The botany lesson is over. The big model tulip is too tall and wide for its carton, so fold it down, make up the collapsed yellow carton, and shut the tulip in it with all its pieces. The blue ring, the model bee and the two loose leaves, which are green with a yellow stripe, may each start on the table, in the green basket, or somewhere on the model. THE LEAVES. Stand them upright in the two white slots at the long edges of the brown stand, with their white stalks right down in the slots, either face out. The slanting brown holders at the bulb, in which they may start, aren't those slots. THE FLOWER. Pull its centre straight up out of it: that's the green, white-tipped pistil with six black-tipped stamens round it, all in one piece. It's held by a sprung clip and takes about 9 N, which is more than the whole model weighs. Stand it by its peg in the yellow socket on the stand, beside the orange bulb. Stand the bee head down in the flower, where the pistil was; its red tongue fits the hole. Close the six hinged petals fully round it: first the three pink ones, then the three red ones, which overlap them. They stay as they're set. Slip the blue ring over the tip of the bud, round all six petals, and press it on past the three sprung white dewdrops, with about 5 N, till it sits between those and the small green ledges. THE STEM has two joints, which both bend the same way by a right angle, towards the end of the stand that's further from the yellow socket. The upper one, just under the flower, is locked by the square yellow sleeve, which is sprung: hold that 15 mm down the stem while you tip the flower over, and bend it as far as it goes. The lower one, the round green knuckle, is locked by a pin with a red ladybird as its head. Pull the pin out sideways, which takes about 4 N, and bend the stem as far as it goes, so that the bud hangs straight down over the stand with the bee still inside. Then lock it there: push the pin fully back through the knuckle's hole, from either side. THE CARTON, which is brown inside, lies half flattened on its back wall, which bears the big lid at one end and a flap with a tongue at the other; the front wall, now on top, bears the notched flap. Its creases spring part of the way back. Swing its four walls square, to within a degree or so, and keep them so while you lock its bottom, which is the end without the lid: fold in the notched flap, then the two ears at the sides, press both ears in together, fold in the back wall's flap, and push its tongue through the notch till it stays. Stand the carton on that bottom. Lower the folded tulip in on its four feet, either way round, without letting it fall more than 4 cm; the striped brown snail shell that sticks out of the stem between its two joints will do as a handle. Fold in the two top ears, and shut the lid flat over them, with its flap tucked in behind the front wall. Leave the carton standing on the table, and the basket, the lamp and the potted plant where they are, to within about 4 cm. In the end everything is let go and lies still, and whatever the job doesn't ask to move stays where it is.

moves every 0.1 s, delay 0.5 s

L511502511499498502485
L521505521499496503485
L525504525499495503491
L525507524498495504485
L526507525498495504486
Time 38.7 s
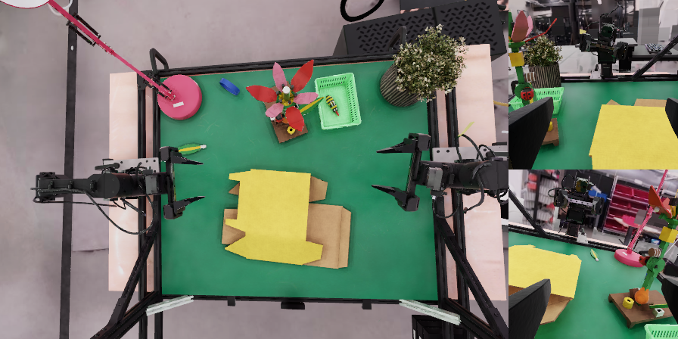C583 R555667262401503509508477597079 L452662255600499506506504400078

L525507525499495504491
L525510525499495504490
L525513524498495504491
L524513524498495503494
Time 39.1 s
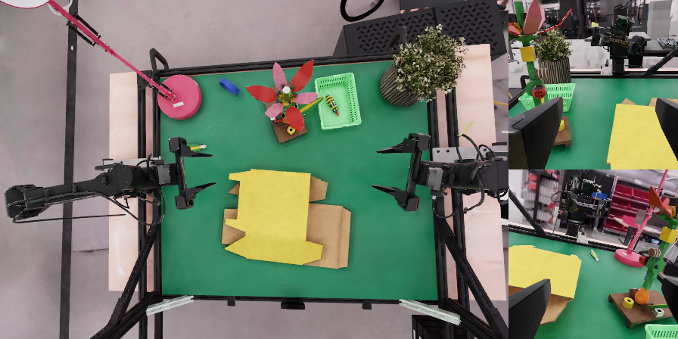C583 R555667262401503509508477597079 L461664265599504513513503401060

L523516523499495503500
L522518522499496503500
L522519521499496503500
L521521522498495504500
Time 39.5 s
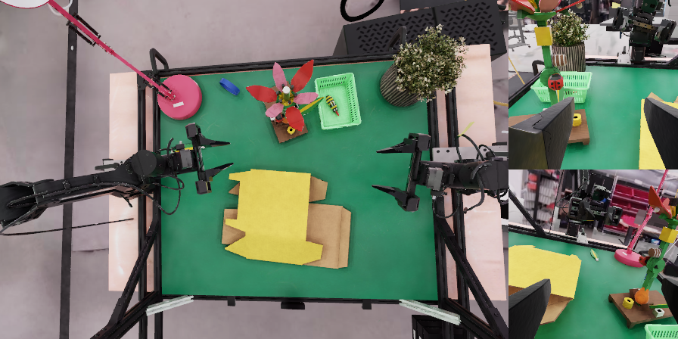C583 R555667262401503509508477597079 L471669275597512520520501402044

L521522521498496504500
L519520520499496503500
L512513512
L509510510500498501500
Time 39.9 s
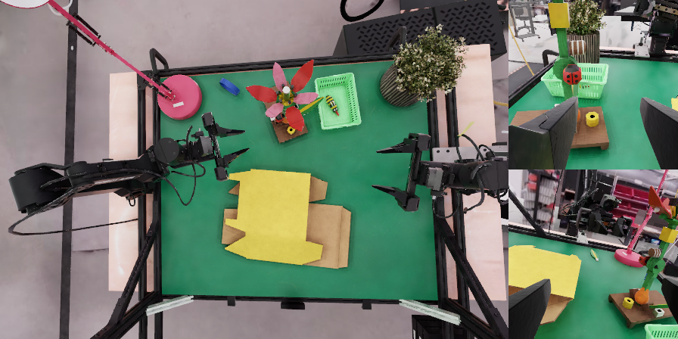C583 R555667262401503509508477597079 L481677285595517526526500403043

L509511509499498502500
L510510510499497502500
L508508508
L506507506
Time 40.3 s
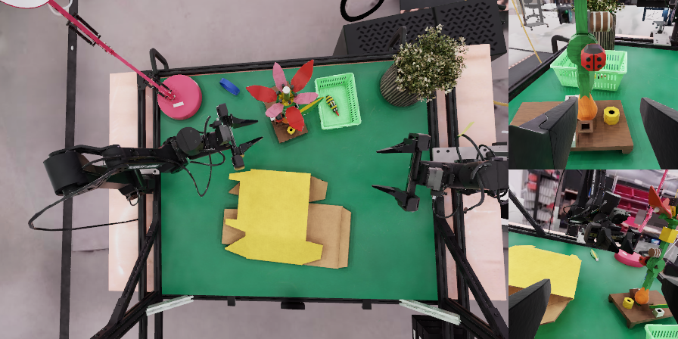C583 R555667262401503509508477597079 L487684291593521529530500405043

L505505505
L504505504499499501500
L503504503
L502504504
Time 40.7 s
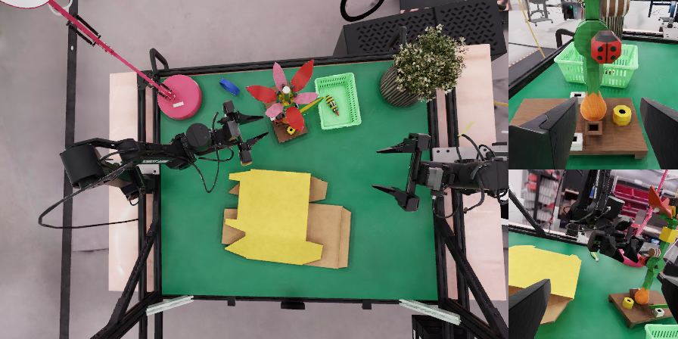C583 R555667262401503509508477597079 L490688295592523532533501406043

L502504503
L503503503500499500500
L503503503
L502501501
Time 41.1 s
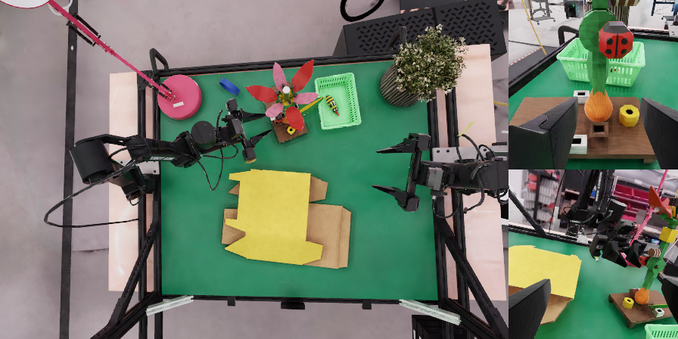C583 R555667262401503509508477597079 L492690296592524532533500406043

hold
hold
hold
hold
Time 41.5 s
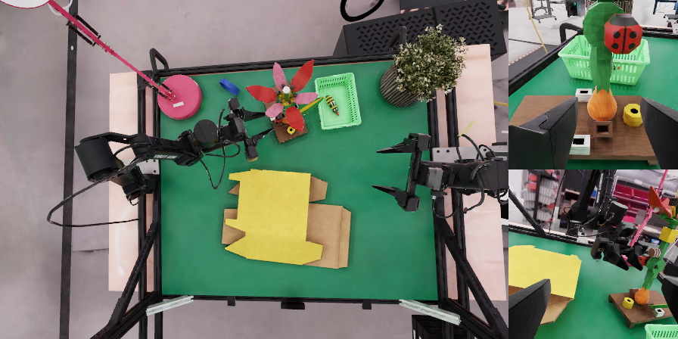C583 R555667262401503509508477597079 L493691297591524533534500406043

hold
L513499505500500498500
L527497511501499495500
L531499512501500496500
L527502511
L517503506
L509501503
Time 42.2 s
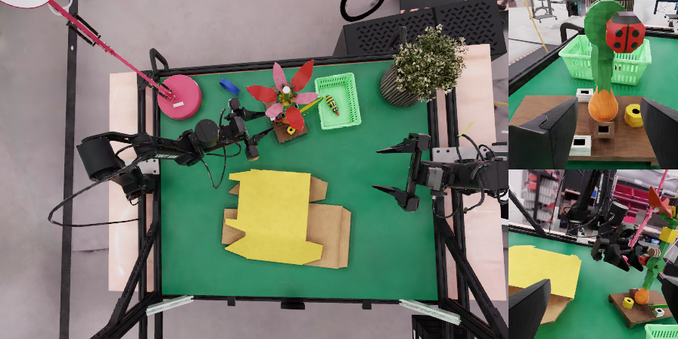C583 R555667262401503509508477597079 L494691298591523533534500406043

L503501501500500500460
L501501501500500500460
L500500499500500500469
L500500500500499500488
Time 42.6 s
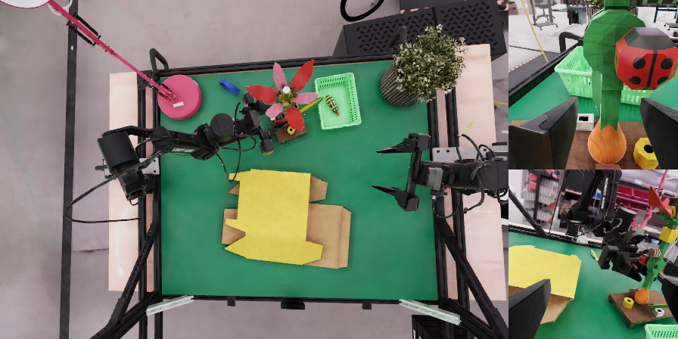C583 R555667262401503509508477597079 L505692303592520534534500406043

L500500500500500500487
L500500501500500500487
hold
hold
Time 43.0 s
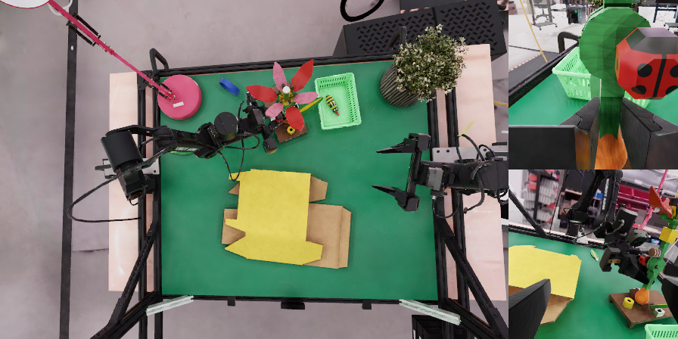C583 R555667262400503509508477597079 L505692303592520534534500406013

hold
hold
L498495499500501500490
L495490497500502500490
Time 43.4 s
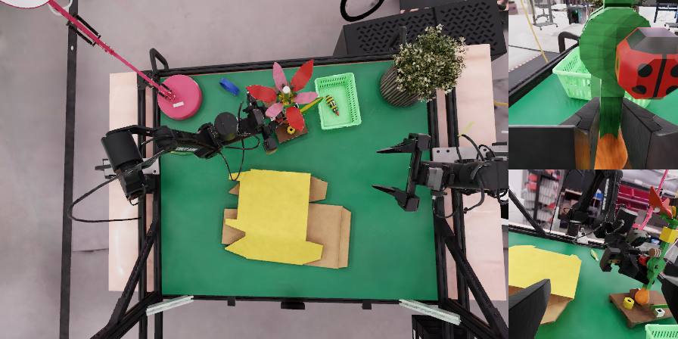C583 R555667262400503509508477597079 L505692303592520534535500406013

L485492492500507500490
L478494487501511499490
L474496485501514499490
L474496485500514499490
L474496485500513498490
L473497484501513499490
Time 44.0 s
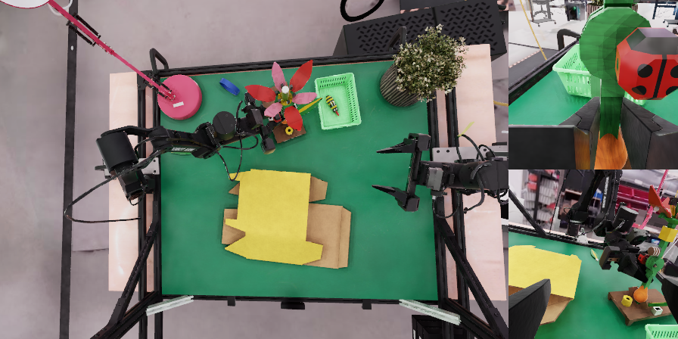C583 R555667262400503509508477597079 L503691302593522531532499405013

L479498487501511499490
L483501491501509499490
L492504495500504499490
L498505498
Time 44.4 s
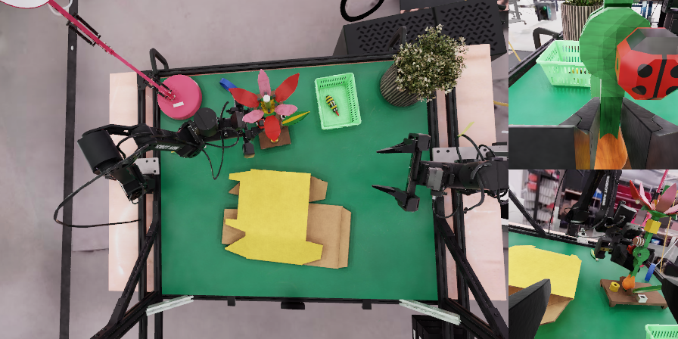C583 R555667262400503509508477597079 L492691295597521513514497401013

R487502507498500499495 L501503500
R474504514497499498495
R467503517496498499500
R480504510498499499500
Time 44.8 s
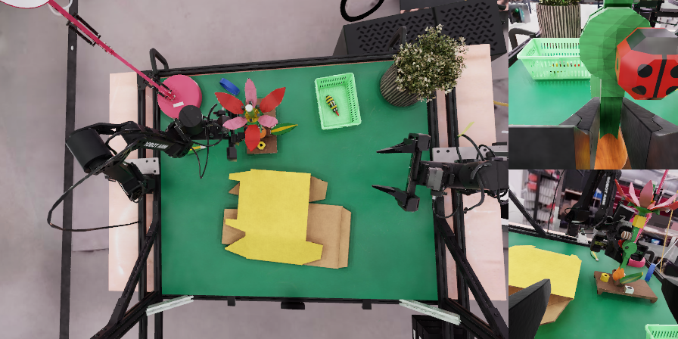C583 R555667262400503509508477597079 L485691291598520501501497400013

R480503511498500498500 L500499500500500500523
R474506515496499497500 L500499500500500500523
R468505518496499498500 L500499500500500500519
R480502510
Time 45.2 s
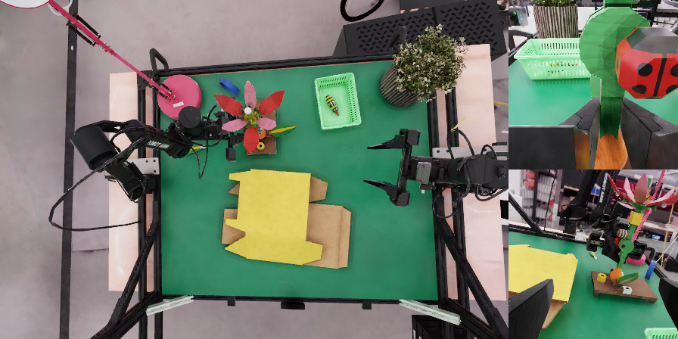C583 R547668266401506508507480598075 L485691291598519501501498400013

R480504510498499498492 L485498499
R473505514496499497492 L471495499
R467505517496499497494 L463494498
R480503510497499498500 L478497499
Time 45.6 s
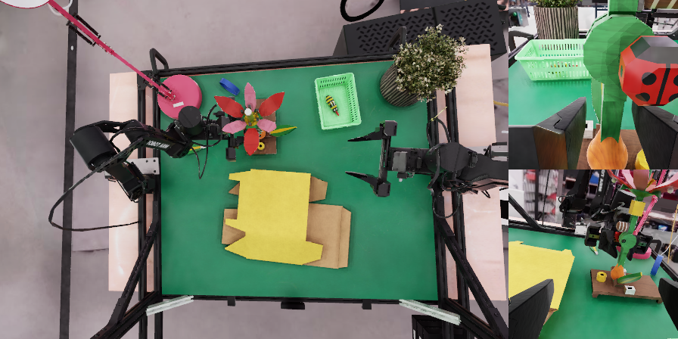C583 R537671271401511507505484599075 L485691291598519501501498400034

R480504510497499498495 L479495494
R474505514497499498500 L473491490
R467505518496499497500 L466489487
R481503511498499498500 L480494491
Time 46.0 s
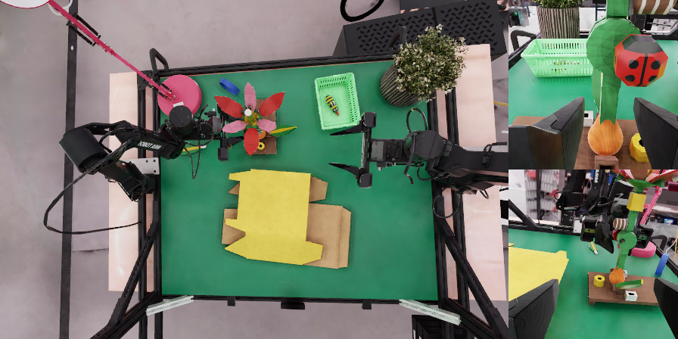C583 R526673277401515506504488599067 L475689291598519501502498400034

R480503511498499499495 L481493492
R474506514496499498495 L475488490
R467504518496499497500 L468488486
R480503511497500498500 L481494490
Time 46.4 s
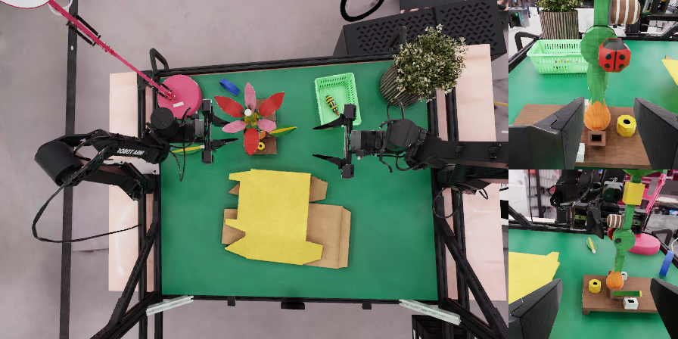C583 R516675282402518504503492600062 L465685287598518501502497400034

R480504511498500498500 L488485493500498503500
R474506514496499498500 L489473494500496505500
R468506518496499497500 L485471492497495507500
R480503511497499498500 L491481496500497503500
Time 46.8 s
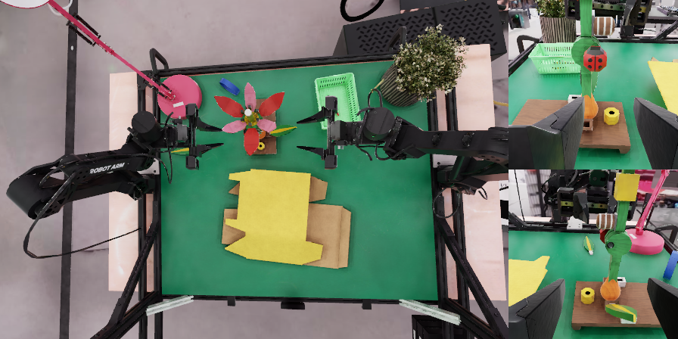C583 R507676286402521502502497600058 L457680284598518501502498400034

R493502503 L496479497499496504500
L499471498499494506500
L498465498498493508500
L498465498498493508500
